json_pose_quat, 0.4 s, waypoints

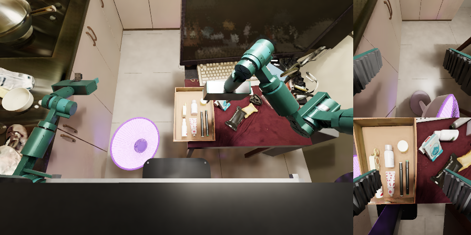R 403 -178 192, 22 0 -98, 0 -100 0, 79. L 559 452 113, 76 -1 -65, -1 -100 1, 80. Base. Camera 59 -2 842, 37 0 -93, 0 -100 0
{"right": {"position": [0.403, -0.178, 0.192], "rotation": [0.001, -0.994, 0.002, -0.110], "gripper": 0.079}, "left": {"position": [0.559, 0.452, 0.113], "rotation": [0.006, 0.909, -0.001, 0.416], "gripper": 0.080}, "base": [0.000, 0.000, 0.000]}

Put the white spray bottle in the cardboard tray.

{"done": true}
